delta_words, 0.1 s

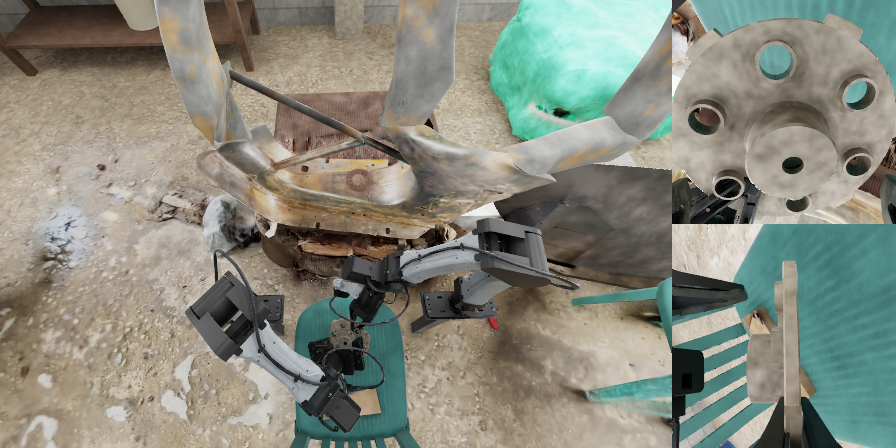R 46 821 109, -38 71 -60, 43 71 56, 5. L 15 820 68, 36 74 57, -91 42 4, 93. Camera 1362, -1 89 46, 100 1 0

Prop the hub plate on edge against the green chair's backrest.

R left 4 up 9 near 2 tipnear 1 ccw 1 tipleft 2 close 5 L left 2 down 1 near 5 tipnear 1 open 5
